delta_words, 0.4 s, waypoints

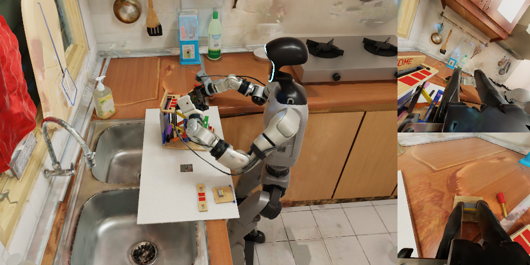R -19 894 1380, -73 50 47, 54 0 84, 21. L -16 683 1040, -1 -25 97, 87 -48 -11, 22. Camera 919, 0 64 77, 100 0 0

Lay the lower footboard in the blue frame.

R left 15 up 57 near 14 tipaway 7 ccw 3 tipleft 8 close 21 L up 10 away 43 tipaway 0 open 1
